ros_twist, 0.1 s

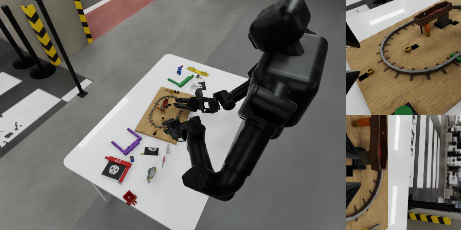R 501 -80 57, 96 16 -25, 16 -99 0, 30. L 435 164 117, 65 -25 -71, -59 42 -69, 28. Camera 49 745 1082, 31 -55 -78, -87 -50 0

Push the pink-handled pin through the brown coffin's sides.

right_twist: {linear: {x: 0.000, y: 0.000, z: 0.000}, angular: {x: 0.00, y: 0.00, z: 0.00}}
right_gripper: {position: 0.031}
left_twist: {linear: {x: -0.044, y: 0.084, z: 0.000}, angular: {x: -0.20, y: 0.49, z: 0.45}}
left_gripper: {position: 0.028}
